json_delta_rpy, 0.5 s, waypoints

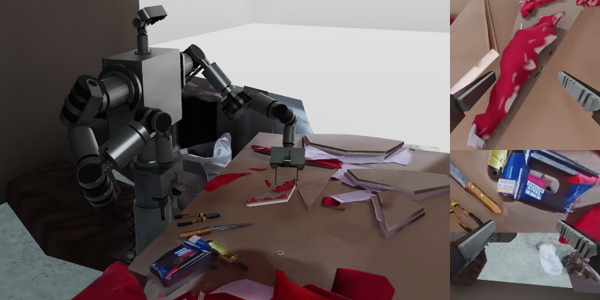R 309 -436 157, 4 2 -100, -2 -100 -3, 78. L 541 187 28, 12 -63 -77, -98 -18 0, 78. Camera 949 -1675 863, -32 88 -34, 94 34 0

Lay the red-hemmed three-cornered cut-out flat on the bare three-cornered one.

{"right": {"position": {"x": -0.1, "y": -0.1, "z": -0.1}}, "left": {"position": {"x": -35.1, "y": 14.1, "z": -2.1}, "rotation": {"roll": 0.0, "pitch": -0.1, "yaw": -5.1}}}
